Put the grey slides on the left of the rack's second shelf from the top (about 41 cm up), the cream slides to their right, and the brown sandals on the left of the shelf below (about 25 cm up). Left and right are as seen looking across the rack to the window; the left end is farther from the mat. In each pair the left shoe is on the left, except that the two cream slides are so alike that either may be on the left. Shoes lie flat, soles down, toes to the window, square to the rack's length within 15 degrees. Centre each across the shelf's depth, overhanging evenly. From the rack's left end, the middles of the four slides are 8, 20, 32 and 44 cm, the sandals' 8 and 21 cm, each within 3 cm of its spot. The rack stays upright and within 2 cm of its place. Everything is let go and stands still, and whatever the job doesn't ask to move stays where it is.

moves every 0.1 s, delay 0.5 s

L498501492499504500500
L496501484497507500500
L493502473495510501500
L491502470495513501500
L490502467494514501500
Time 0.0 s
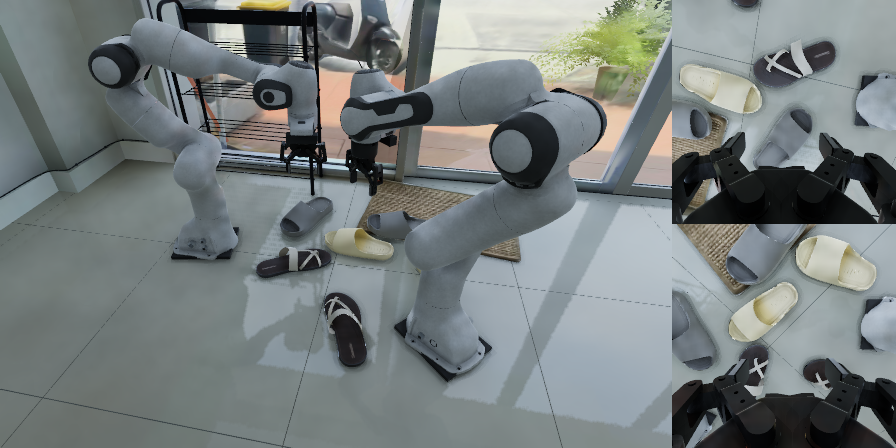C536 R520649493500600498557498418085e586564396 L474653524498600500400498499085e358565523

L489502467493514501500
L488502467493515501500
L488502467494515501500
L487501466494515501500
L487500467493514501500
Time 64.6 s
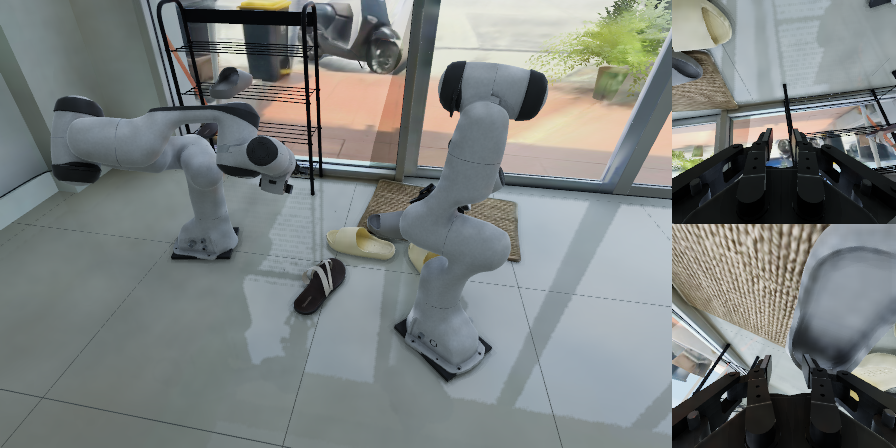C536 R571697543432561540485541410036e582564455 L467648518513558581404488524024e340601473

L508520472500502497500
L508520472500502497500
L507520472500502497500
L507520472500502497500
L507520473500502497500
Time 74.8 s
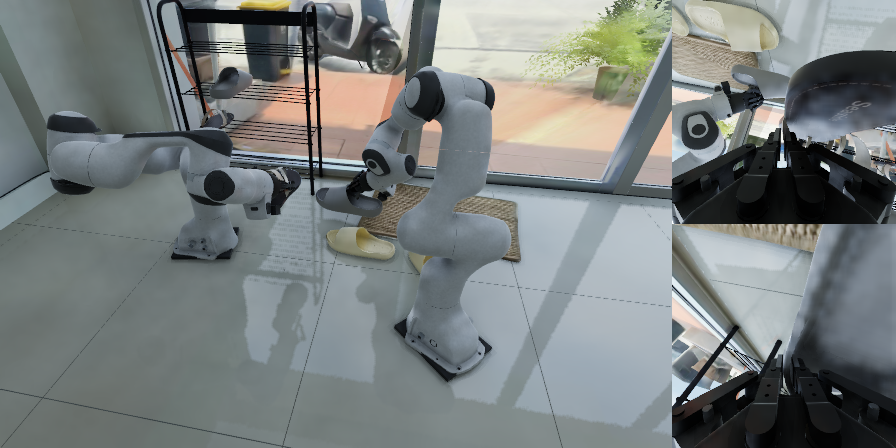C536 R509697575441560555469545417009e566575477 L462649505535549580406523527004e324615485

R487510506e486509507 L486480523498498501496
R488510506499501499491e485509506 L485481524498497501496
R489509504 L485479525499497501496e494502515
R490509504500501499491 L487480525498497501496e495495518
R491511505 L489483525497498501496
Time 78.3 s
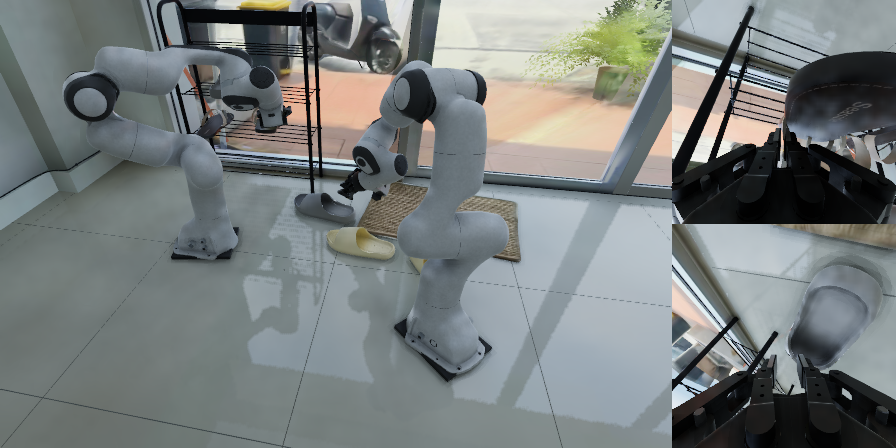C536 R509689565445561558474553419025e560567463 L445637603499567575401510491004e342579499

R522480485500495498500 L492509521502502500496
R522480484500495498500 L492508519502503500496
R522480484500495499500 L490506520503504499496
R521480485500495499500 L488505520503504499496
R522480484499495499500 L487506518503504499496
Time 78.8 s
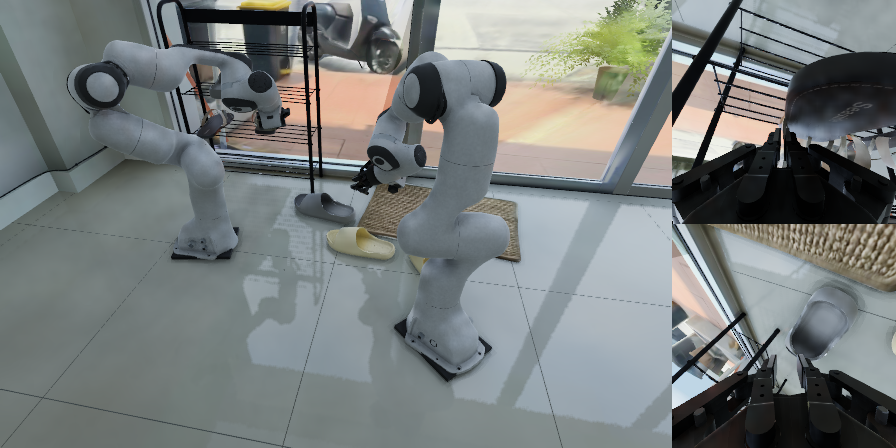C536 R520679558444562555482556419025e562561449 L442642613501565576401510493004e347575501

R521480483499495499500 L487506517503504499496
R520479484499496499500 L486505516503504498496
R521479483499496499500 L484505515503504498496
R521480482499495499500 L483504513503504498496
R520480482499496500500 L484505512503503498496
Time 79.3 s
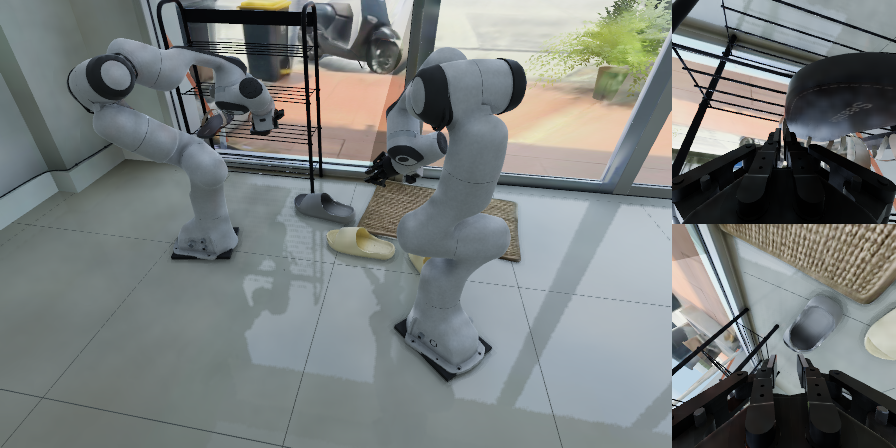C536 R531668551441563551490557419025e562558431 L437645622506561579401511499004e350572501

R520480482500496500500 L485505510503503498496
R519480481500496499500 L486504509503503498496
R520480482500496499500e503506472 L487504507502503498496
R520480480500496499500e502507473 L488503506502503499496
R519480480500496500500 L489502505502503499496
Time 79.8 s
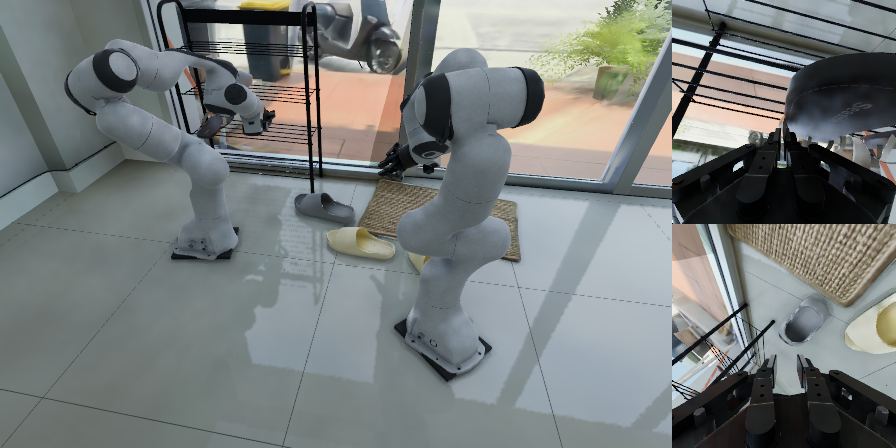C536 R542657542438564546497557418025e562558415 L428648630513557581401515506004e350572502

R516483482500497500500 L491502504501503499496
R516484483500497500500 L490501504501503499496e497502502
R514487484 L491501504502502499496
R512488486500498500500 L492502504
R509490488 L494502502501502499496
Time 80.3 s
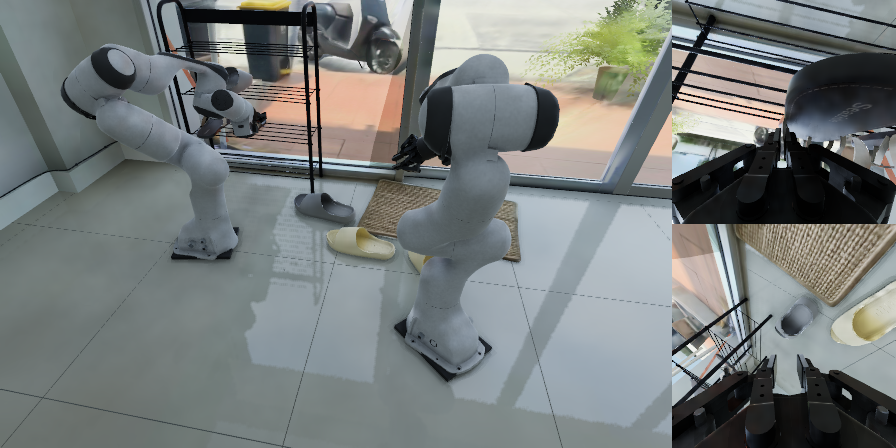C536 R552645532436564543504558419025e561561401 L420650634519553583402516512004e347574504

R508493491500498500500 L496500502
R509493492 L494500503e499501501
R505496495 L497500502
R501499497 L497500501501501500496
R500501499 L495501502501502500496
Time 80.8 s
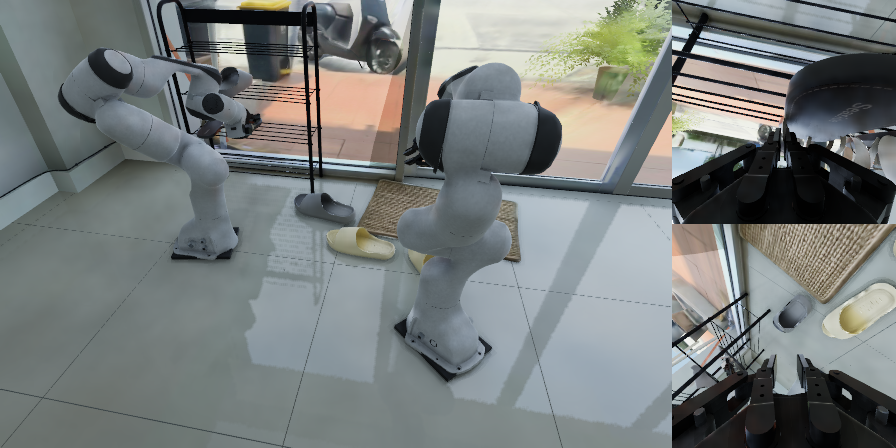C536 R558638525434563541507559419025e559564393 L416651635522551583403517515004e344575504

L495500502
L497499502
L497500501501501499496
L498503501
L499504501e498501504
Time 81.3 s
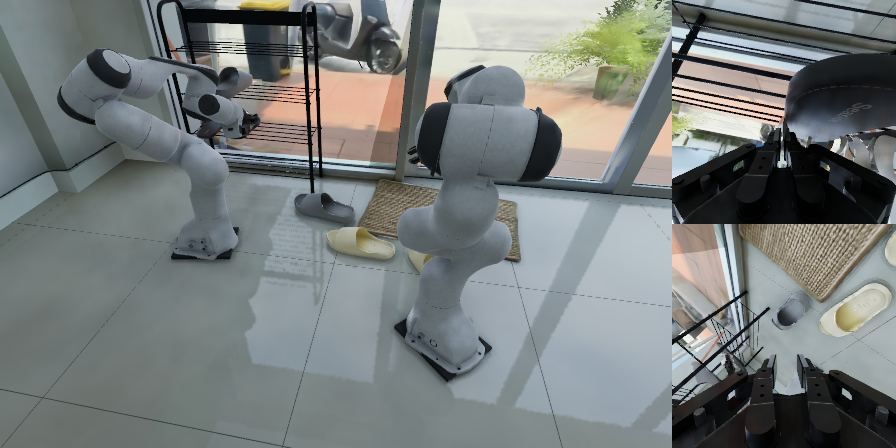C536 R560637523434563540507559420025e558565391 L413652636523550583403517516004e343577505

L502502501500500500520e503497504
L502501501500500500520
L501500500500500500518
L500500500500500500510
hold
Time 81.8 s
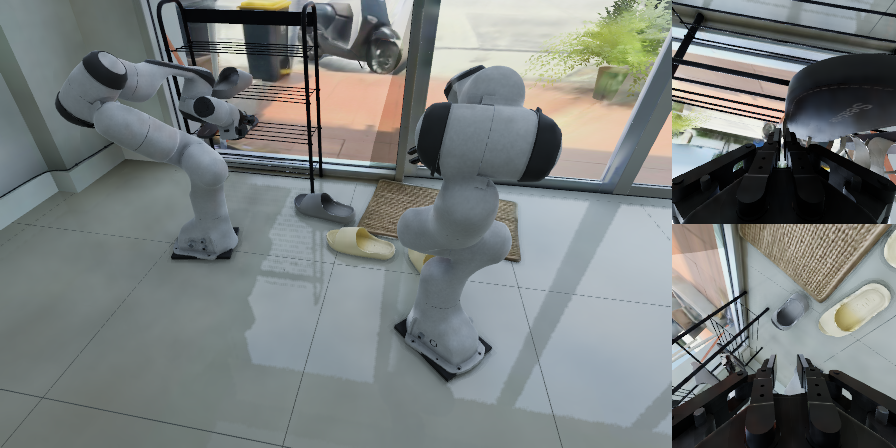C536 R560637523434563540507559420025e558565391 L411653636525549583403518518005e341578505

hold
hold
L498496492
L496491483
L494487478
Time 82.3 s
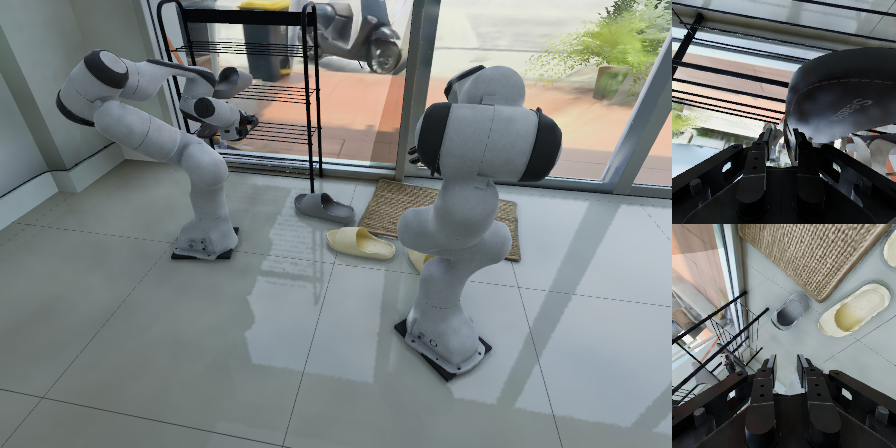C536 R560637523434563540507559420025e558565391 L411653636525549583403518518024e342578503

L493488479
L496490482
L498491483
L503490478497501498500
L509490473495502497500
L519497475493502497500
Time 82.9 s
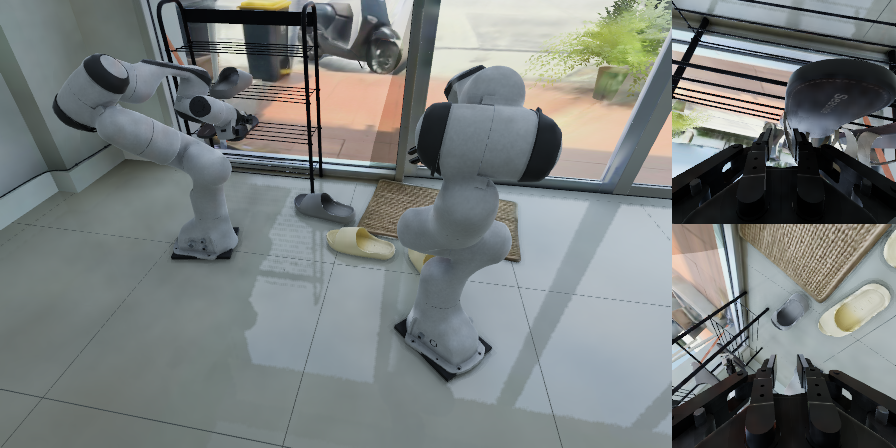C536 R560637523434563540507559420025e558565391 L409649629525549584403518518024e347578494

L526505480491502497500
L533510486491503497500
L532511490491503497500e520484516
L530512491492502497500
L532513492493502498500
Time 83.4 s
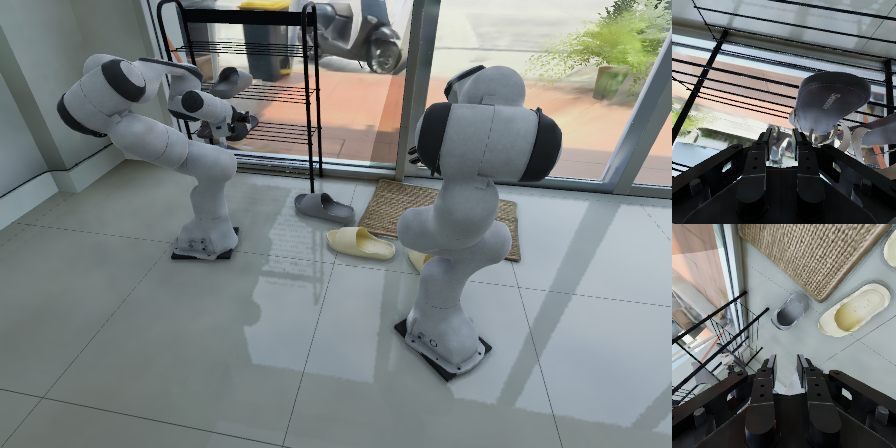C536 R560637523434563540507559420025e558565391 L412645618529553580405523519024e362575483

L530515492494500498500
L530516490494500498500
L530517490494500499500
L530517491494499499500
L529519491495498499500
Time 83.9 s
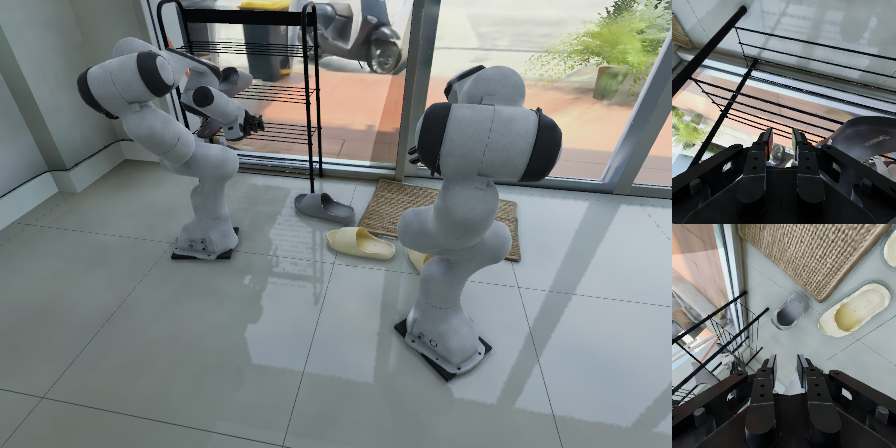C536 R560637523434563540507559420025e558565391 L430652611536563569407531520024e376567487

L530518490496498499500
L528520490496497500500
L527520491496496500500
L527520490498495500500
L529519488499494499500e509493521
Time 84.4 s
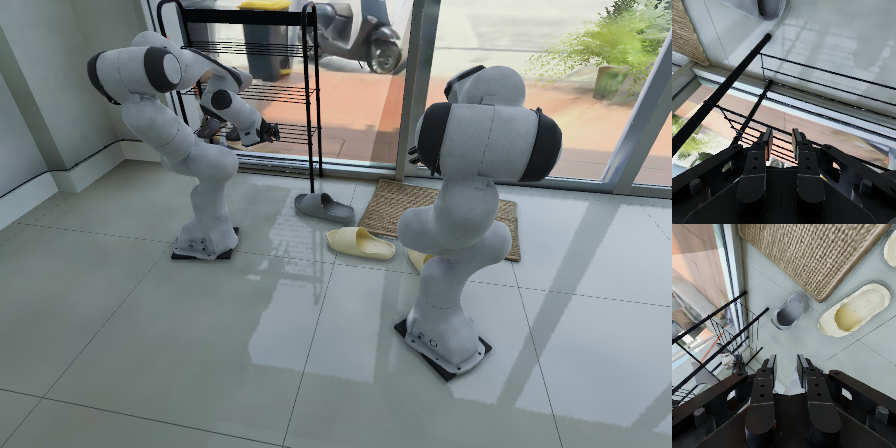C536 R560637523434563540507559420025e558565391 L444660605537568563408535516024e378564494

L527520487500493500500e516493518
L526520487500493500500
L526520488501491500500
L528520488502490499500
L528520490503487500500
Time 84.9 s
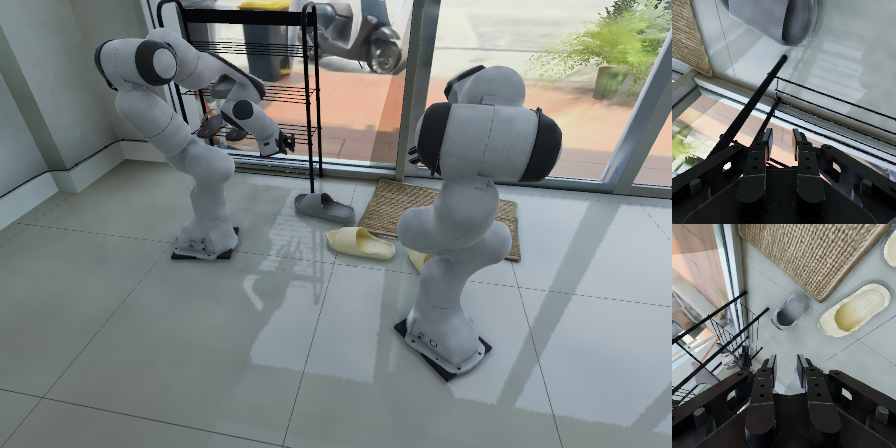C536 R560637523434563540507559420025e558565391 L457670599532571563407536506024e377561504

L529519491503485500500
L530516491504483501512
L530515492505482502512
L528513492505481503509
L527512491504481503500
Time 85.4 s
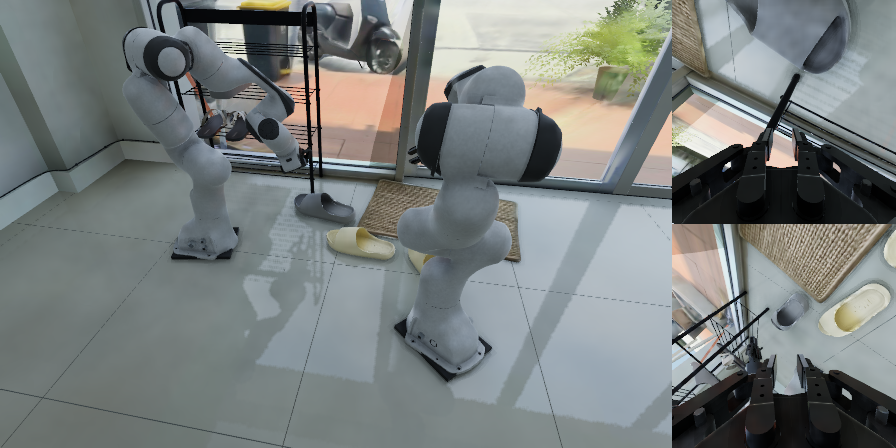C536 R560637523434563540507559420025e558565391 L472681592519569570408537488024e391558516

L524510490503482503500
L523509490503482503500
L521508489503481504500
L521508488503481504500
L519509488503481504500
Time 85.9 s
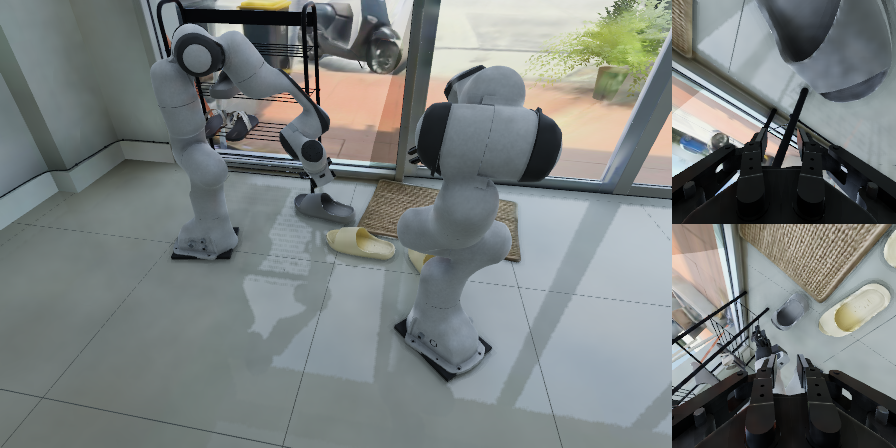C536 R560637523434563540507559420025e558565391 L484687588494563577414536464036e411560527

L517509488504482504500
L514510489503483505500
L514512490503484504500
L510512492503485504500
L507512493503487504500
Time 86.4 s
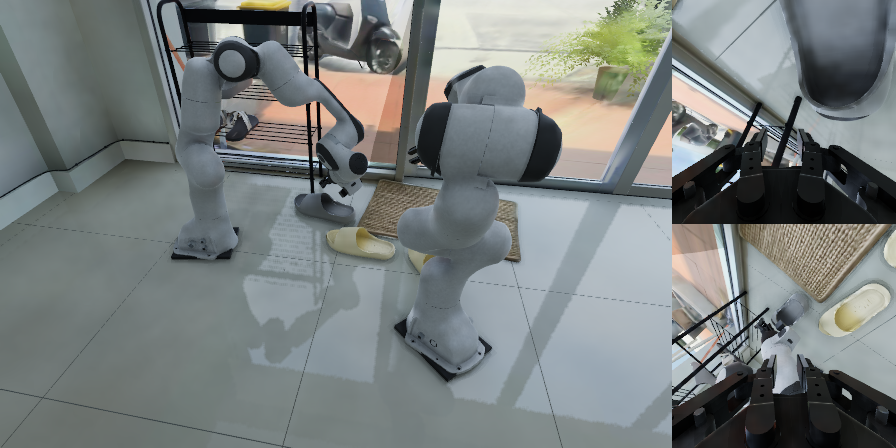C536 R560637523434563540507559420025e558565391 L493691583464557574429534439036e433569536

L504508495502492502500
L503507496501494502500
L502506496502494502500
L503507496502494502500
L503508496501495501500
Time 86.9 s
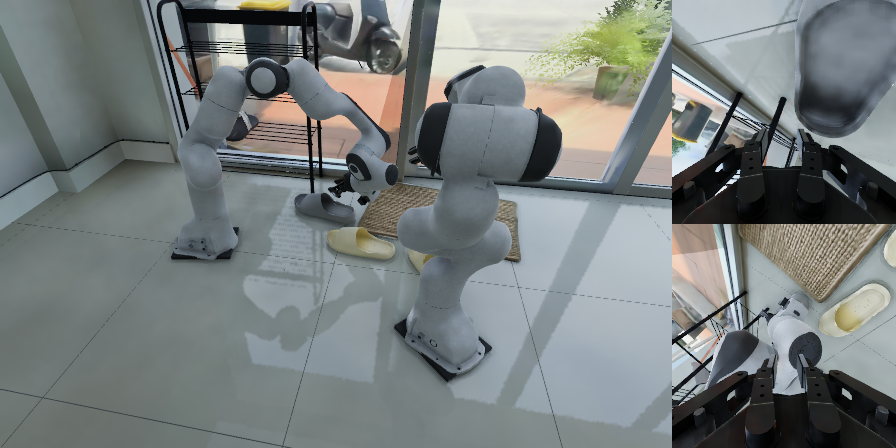C536 R560637523434563540507559420025e558565391 L499698578440549563447534423036e450584541

L501506497501494501500
L502505498501496501500
L502507497501496502500
L502507495502496502500
L502504498501497501500
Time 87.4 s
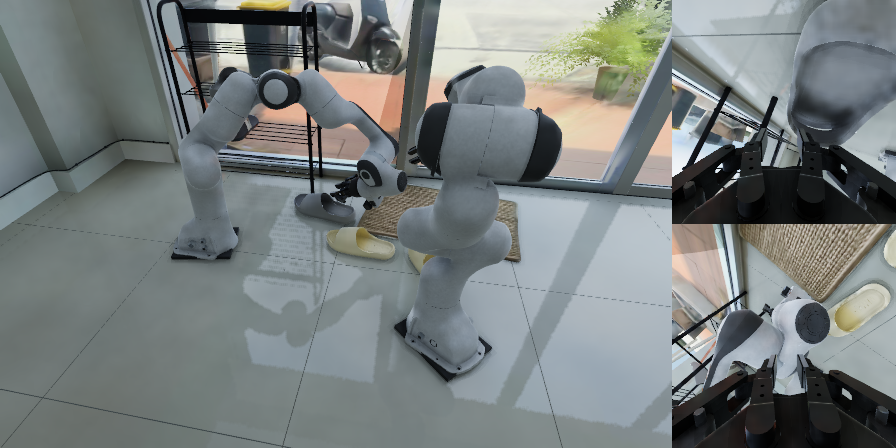C536 R560637523434563540507559420025e558565391 L499700577432545558454535419036e456591542

L502503499
hold
hold
L499501498
hold
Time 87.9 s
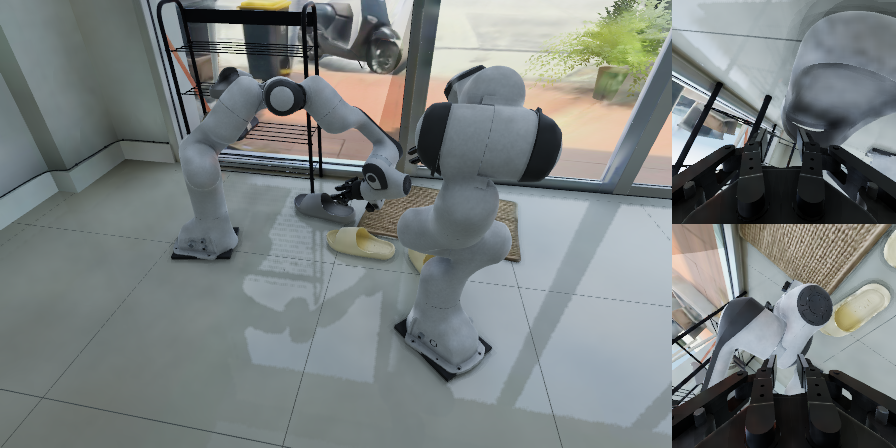C536 R560637523434563540507559420025e558565391 L500703576428542555458535417036e459595542

hold
hold
hold
hold
L495505505500499500500
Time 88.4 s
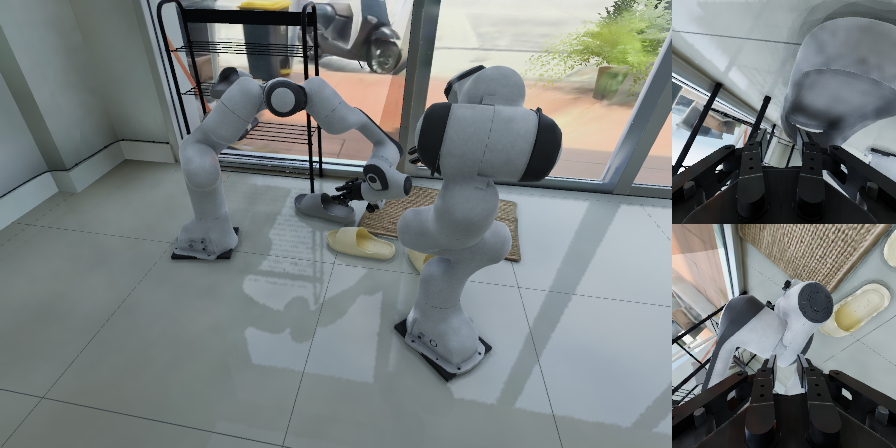C536 R560637523434563540507559420025e558565391 L500703576428542555458535417036e459596542

L490510510500498500500
L486513513
L487512512499498499500
L489508510
L489506509
L489506508
L490506507
L492504507
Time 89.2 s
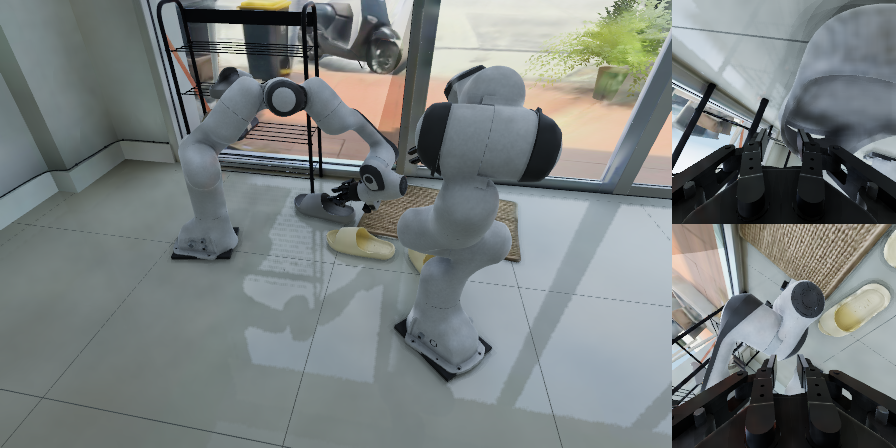C536 R560637523434563540507559420025e558565391 L495707580426543552460535415036e459595545

L493503506
L495503505
L495503504
L498502503501501500464
L499501502501501500464
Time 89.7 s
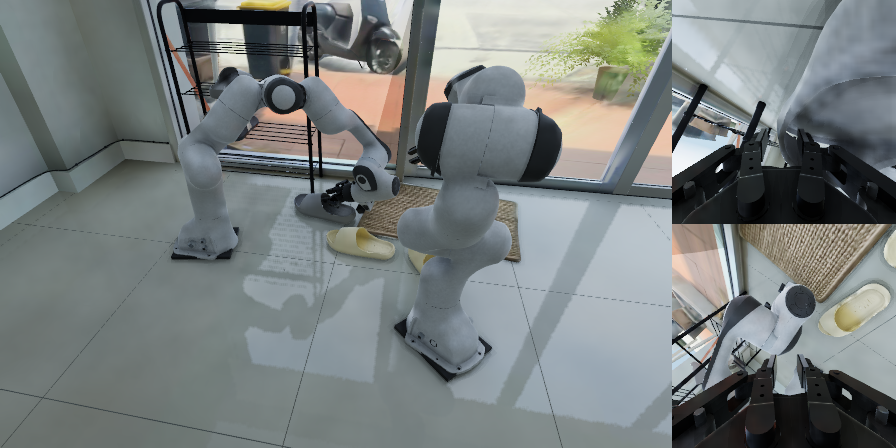C536 R560637523434563540507559420025e558565391 L489710584426544552461535415036e457594547

L501500501500501500467
L501500501500500500476
L501500501500500500485
L500500501500500501490
L500496500500500501491
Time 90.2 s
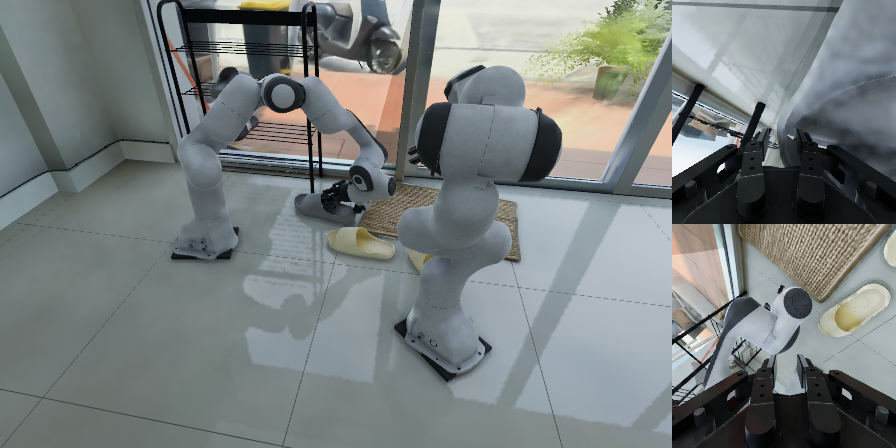C536 R560637523434563540507559420025e558565391 L487711585427543552460535415019e457594548

L500492500500500500491
L501484500
L500478500
L499475499
L498476499
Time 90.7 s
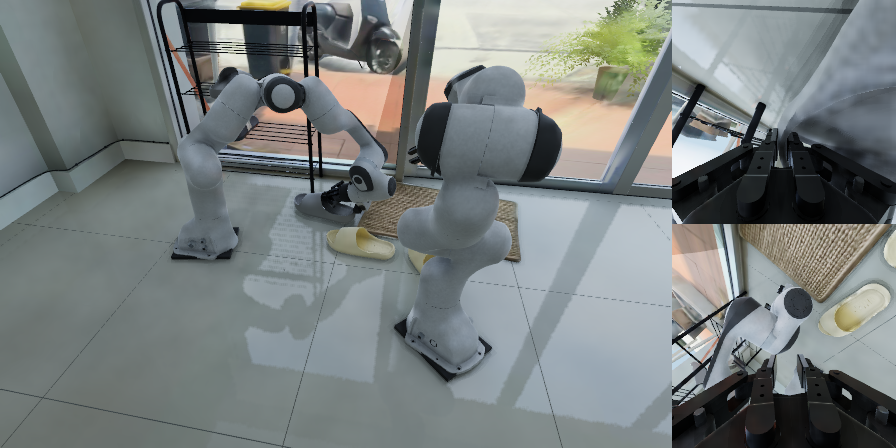C536 R560637523434563540507559420025e558565391 L487711586427543552460535415009e456593547

L498486499
L499495500
L499502500
hold
hold
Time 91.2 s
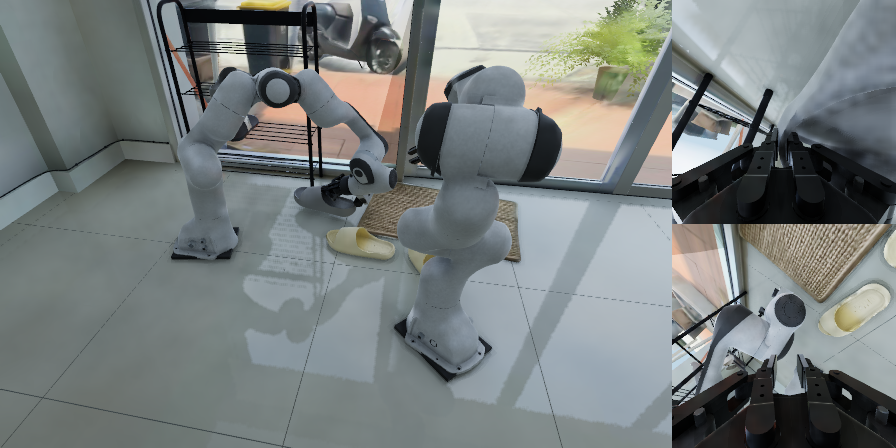C536 R560637523434563540507559420025e558565391 L488701586427543553460536415009e453589546

hold
hold
hold
hold
L495489501499501500492
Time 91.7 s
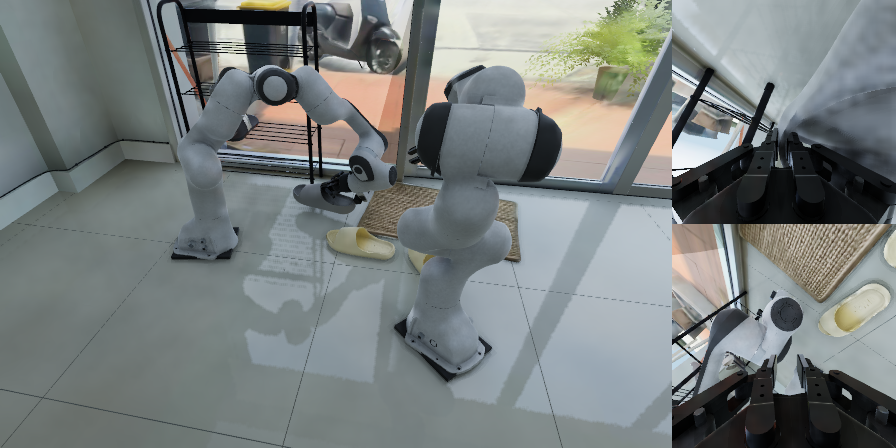C536 R560637523434563540507559420025e558565391 L487700586427543552460535415008e450585545

L491479501498502499492
R496508502500501500500 L486469501498504499492
R492515504499502500500 L485469500497505498492
R491516505498502500500 L487479500498503499492
R491515505498503501500 L488478501498503499492
R492516505498503501500 L487475501498504500492
R490521504498503500500 L485469499498505499492
R490520505498503500500 L484468499498505498492
R490519505499504500500 L484471500498504498492
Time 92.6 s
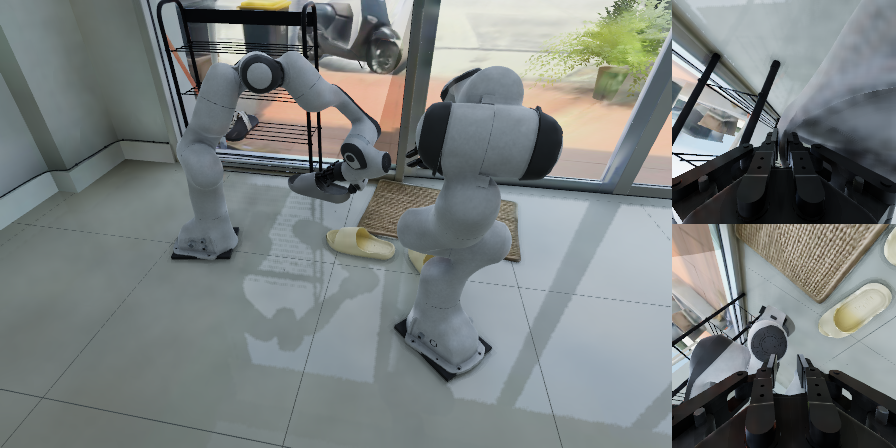C536 R557642524435564540506557418025e559564392 L482686586431546555456533417008e440575541

R490520504499504500500 L484473501498504499492
R490521503498504499500 L485472500499505500492
R490520503498503499500 L485471499499505499492
R490519503498503500500 L484471499499505499492
R490520502498504500512 L483471500499505499492
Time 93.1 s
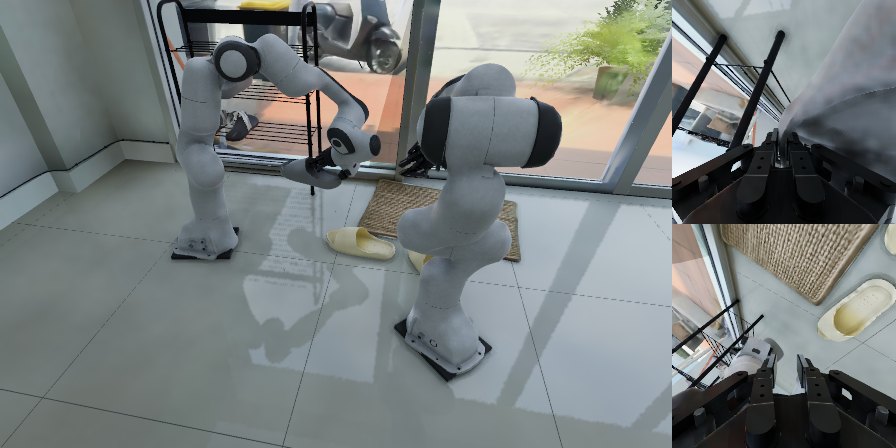C536 R552652526437565542499554416025e560562397 L474669587436549559449531420008e423564533

R490520502498504499512 L484472500499505499492
R489519501498504499508 L485473500499504499492
R489519501497504499500 L484472501499504500492
R491521501497504499500 L483471501499505500492
R490520501497504499500 L484472500500505500492
